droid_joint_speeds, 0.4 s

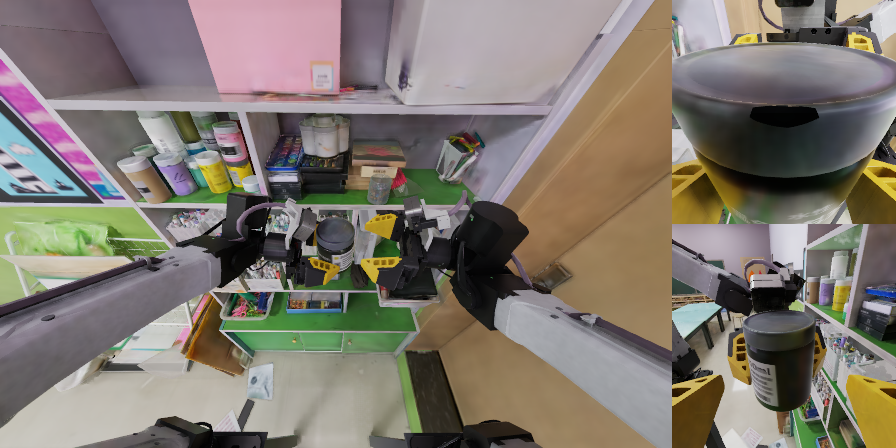R joints 4 72 40 29 -76 -2, 280 -59 345, 17 98 0, 98 -17 -2, 88. L joints -13 83 54 -3 75 30, 287 9 307, 0 -99 -15, -100 0 3, 71. Camera 42 7 610, 74 0 -67, 0 -100 1

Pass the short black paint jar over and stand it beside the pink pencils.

[0.24, 0.17, 0.09, 0.11, 0.07, 0.02, 0.06, 0.00, 0.00, 0.00, 0.00, 0.00, 0.00, 0.38]
